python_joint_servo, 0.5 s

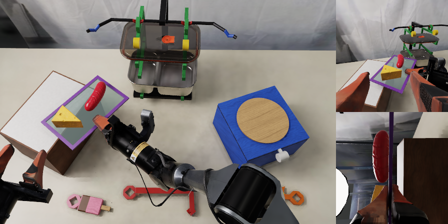R joints 54 121 -63 4 -53 91, 341 156 183, 63 78 -2, -3 0 -100, 4. L joints -12 18 -28 10 26 -10, 193 255 319, 97 -18 -18, -19 -98 -2, 59. Camera -20 -20 849, 50 0 -86, 1 -100 0
right.servo_j([0.950, 2.105, -1.093, 0.077, -0.923, 1.580])
right.gripper.move(0.004)
left.servo_j([-0.209, 0.312, -0.489, 0.169, 0.450, -0.171])
left.gripper.move(0.059)

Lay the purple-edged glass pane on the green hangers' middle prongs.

right.servo_j([1.014, 1.987, -0.897, 0.434, -1.003, 1.405])
right.gripper.move(0.000)
left.gripper.move(0.060)
